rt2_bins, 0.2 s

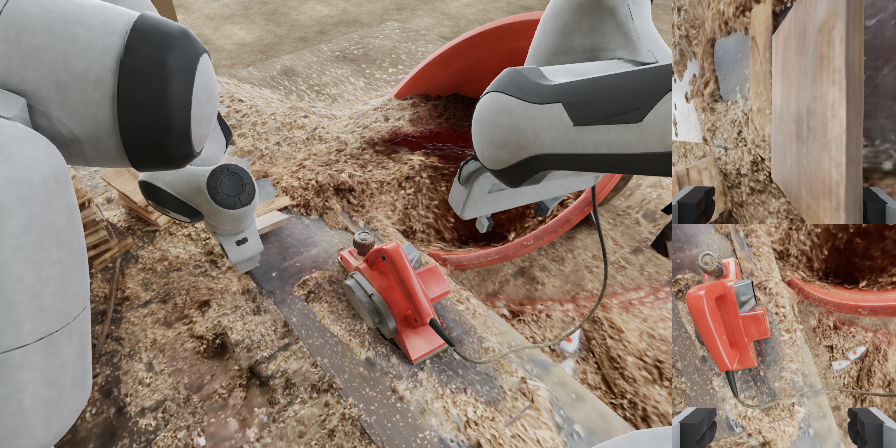R 345 -221 306, 0 0 -100, 27 -96 0, 76. L 551 249 90, 49 28 -82, -72 -40 -57, 78. Camera -60 25 725, 69 0 -72, -4 -100 -3

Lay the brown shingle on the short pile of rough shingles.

0 128 128 128 128 128 128 0 129 128 130 130 124 128 0
